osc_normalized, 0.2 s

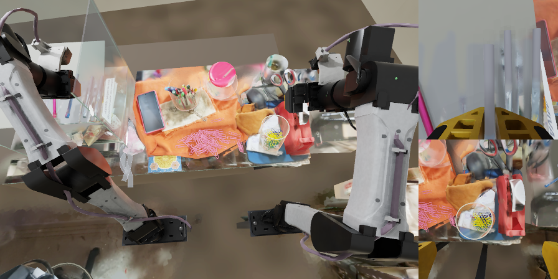R 280 -254 315, 46 1 -89, 2 -100 0, 94. L 369 382 292, 36 -3 -93, -5 -100 2, 7. Camera -9 23 798, 38 -2 -93, -7 -100 -1

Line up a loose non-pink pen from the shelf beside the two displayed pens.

[0.000, 0.000, 0.000, 0.000, 0.000, 0.000, -1.00, 0.029, -0.001, -0.026, 0.002, 0.012, -0.004, 1.00]
